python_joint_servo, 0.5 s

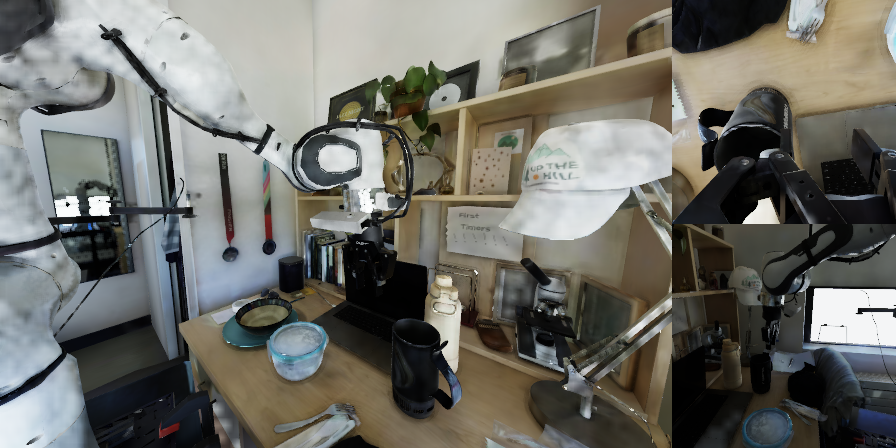R joints -4 -3 -16 -123 -3 124 -18, 512 -187 284, 6 -4 -100, 2 100 -4, 49. Camera 165 -481 483, 65 75 -13, 76 -65 0
arm.servo_j([-0.068, -0.059, -0.271, -2.152, -0.050, 2.165, -0.320])
arm.gripper.move(0.049)

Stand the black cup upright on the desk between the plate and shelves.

arm.servo_j([-0.082, 0.274, -0.277, -1.802, 0.075, 2.066, -0.408])
arm.gripper.move(0.046)
